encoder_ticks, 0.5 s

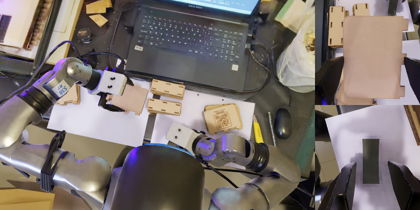R joints -47 -52 45 -51 92 75 -29, 134 -40 34, 10 46 -88, 97 -24 -1, 37. L joints -78 98 -80 -14 -54 2 -62, 212 132 108, -9 -70 -71, -100 9 3, 71. Camera 103 27 761, 16 3 -99, 21 -98 1
1514,1453,2558,1463,3099,2896,1715,37,1159,3159,1142,1885,1438,2065,1339,71

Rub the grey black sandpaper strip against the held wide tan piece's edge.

1491,1445,2583,1466,3090,2875,1722,37,1159,3159,1142,1885,1438,2065,1339,56
